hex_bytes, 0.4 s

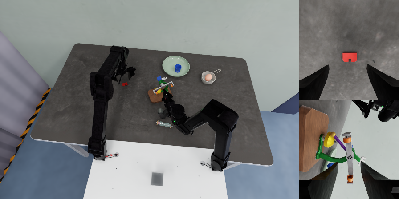R 101 796 525, -29 8 96, -31 -95 -2, 43. L -160 853 666, -2 100 2, 95 1 31, 70. Camera 911, 1 86 52, 100 -1 0

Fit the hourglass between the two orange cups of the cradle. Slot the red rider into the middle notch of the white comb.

88278D6CCB397C197E5B98008037FF800800800320
